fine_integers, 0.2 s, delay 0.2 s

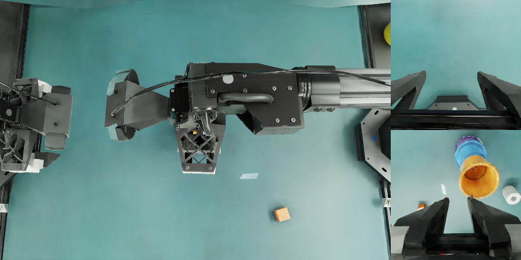R -17 -7 246, 0 -1 -100, 100 -4 0, 23. L -7 255 168, -1 -25 -97, -100 3 0, 65. Camera -133 4 790, 21 -1 -98, -1 -100 0
-1672,-716,24641,22627,21635,-88,2268,-663,25520,16819,20548,-21202,2563,6546

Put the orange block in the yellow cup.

-5372,-5224,25817,21751,22593,-16,3072,-642,25539,16811,20541,-21211,2578,6600
